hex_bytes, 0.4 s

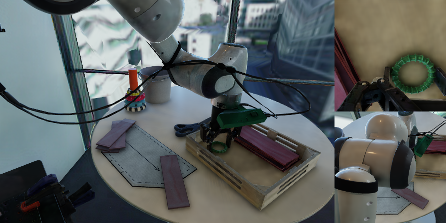R 177 452 577, 0 100 0, -97 0 -24, 66. Camera 463, 0 47 88, 100 1 0

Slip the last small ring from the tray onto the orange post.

8008057FC8157F880BC19
